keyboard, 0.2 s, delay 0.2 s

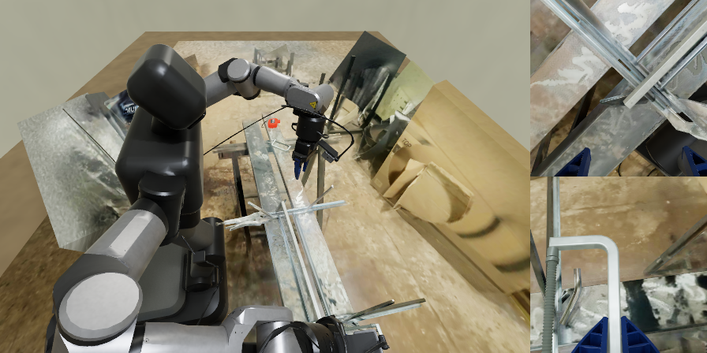R 213 660 44, 70 71 5, 8 -1 -100, 8. L 132 614 572, -9 98 -20, -50 -22 -84, 59. Camera 831, 0 74 67, 100 0 0

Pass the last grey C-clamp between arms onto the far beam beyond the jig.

R> d19 f48 s30 e6 x8
